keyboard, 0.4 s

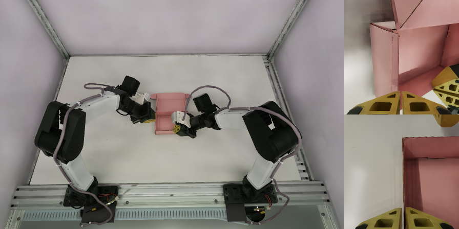R 13 812 374, -80 60 -3, -3 1 100, 1. L -85 787 417, 61 79 1, 79 -61 6, 0. Camera 852, 0 87 49, 100 0 0

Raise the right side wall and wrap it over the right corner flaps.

R> x1 L> a1 f3 s1 j1
